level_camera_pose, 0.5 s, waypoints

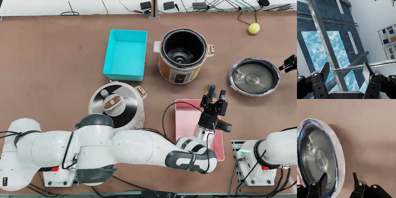R 740 901 481, -43 89 -12, 90 43 -4, 52. L 288 727 292, 25 -46 85, -34 78 52, 68. Camera 1047, -2 94 33, 100 2 0
R685725370457589488590543496052 L572682323525454585466578552068

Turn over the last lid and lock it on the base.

R679736369457589488590543496053 L572682323525454586466579552069
